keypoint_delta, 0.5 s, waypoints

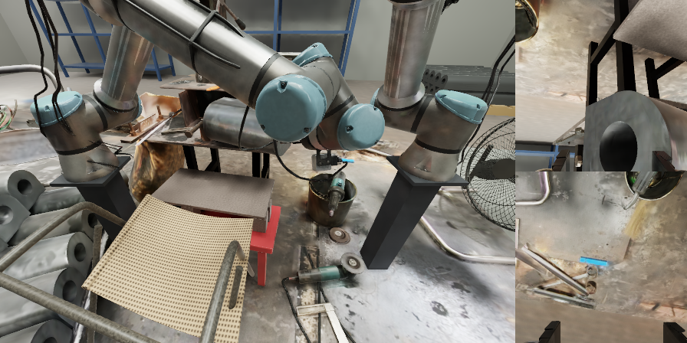R 607 -38 939, 0 88 48, -100 0 0, 88. L 122 279 589, -17 47 87, -98 0 -20, 72. Camera 379, 0 57 82, 100 0 0

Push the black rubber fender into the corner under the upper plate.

L474498512564500513436500487
